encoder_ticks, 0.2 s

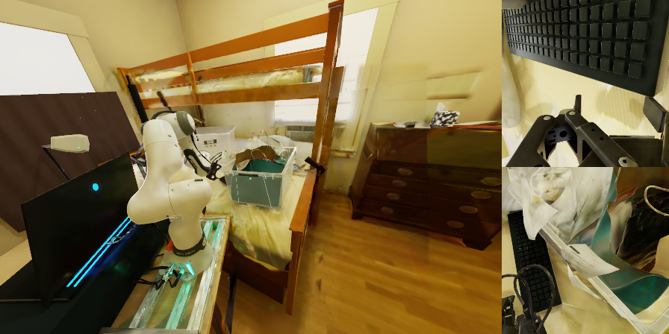R joints 115 40 -17 -109 -82 153 40, 689 40 47, 54 -49 -69, -51 46 -73, 71. Camera -380 -303 661, 88 7 -46, 3 -100 -8
3357,2499,1852,812,1119,3787,2498,71

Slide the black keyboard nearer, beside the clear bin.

3431,2461,1824,721,1020,3732,2645,71
